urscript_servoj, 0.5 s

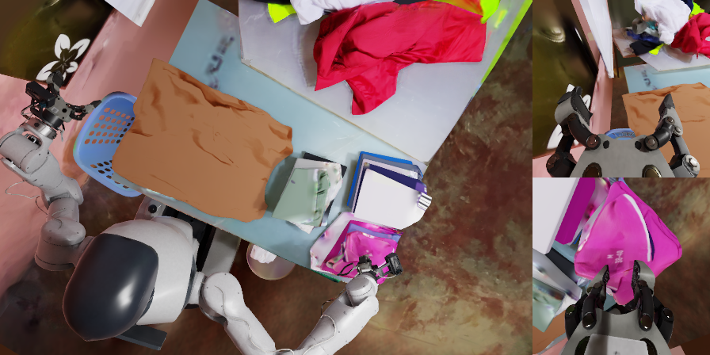R joints -36 35 19 -93 29 15 46, 203 -729 179, 26 -29 -92, -73 -68 1, 40. L joints 71 -63 -121 -131 35 -10 -76, 454 339 380, 92 -27 -27, -28 -96 -1, 121. Camera 489 -197 1419, -10 -5 -99, 35 -94 2
servoj([-0.6290, 0.6191, 0.3381, -1.6224, 0.5132, 0.2671, 0.8043]) # right
rq_move(171) # right
servoj([1.2369, -1.0914, -2.1104, -2.2901, 0.6048, -0.1778, -1.3323]) # left
rq_move(0) # left

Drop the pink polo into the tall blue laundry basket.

servoj([-0.6242, 0.5999, 0.3085, -1.6204, 0.5140, 0.2721, 0.7748]) # right
rq_move(170) # right
